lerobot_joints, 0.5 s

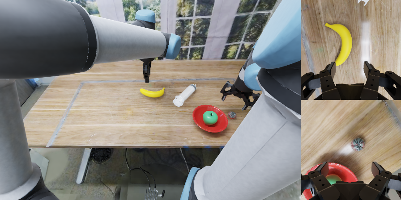R joints -210 -83 121 -129 -90 10, 464 -368 113, 0 0 -100, -64 -76 0, 82. L joints -211 -65 89 -114 -90 64, 617 39 160, 0 0 -100, -100 8 0, 54. Camera 7 12 628, 68 2 -73, 1 -100 -2
{"right_j1.pos": -210.5, "right_j2.pos": -82.9, "right_j3.pos": 121.4, "right_j4.pos": -128.6, "right_j5.pos": -90.0, "right_j6.pos": 9.7, "right_grip.pos": 97, "left_j1.pos": -210.8, "left_j2.pos": -65.0, "left_j3.pos": 89.1, "left_j4.pos": -114.1, "left_j5.pos": -89.7, "left_j6.pos": 63.8, "left_grip.pos": 63}

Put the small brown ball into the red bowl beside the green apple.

{"right_j1.pos": -213.7, "right_j2.pos": -79.4, "right_j3.pos": 118.4, "right_j4.pos": -128.8, "right_j5.pos": -90.1, "right_j6.pos": 6.4, "right_grip.pos": 97, "left_j1.pos": -209.3, "left_j2.pos": -68.6, "left_j3.pos": 91.8, "left_j4.pos": -113.2, "left_j5.pos": -89.7, "left_j6.pos": 65.3, "left_grip.pos": 64}
